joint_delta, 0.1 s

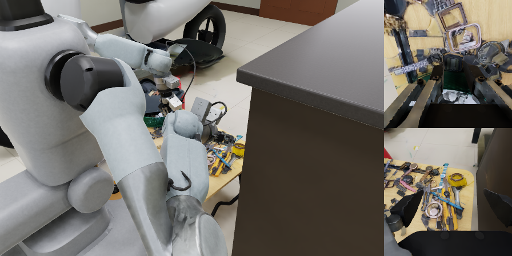R joints -80 38 17 137 62 -30 40, 423 -214 157, 81 12 -58, 13 -99 -2, 92. L joints -15 -56 67 -81 -7 34 57, 525 115 18, 11 -10 -99, -97 20 -12, 30. Camera -276 -670 752, 63 53 -56, 64 -77 0

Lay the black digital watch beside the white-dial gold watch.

L497504500494500501502470
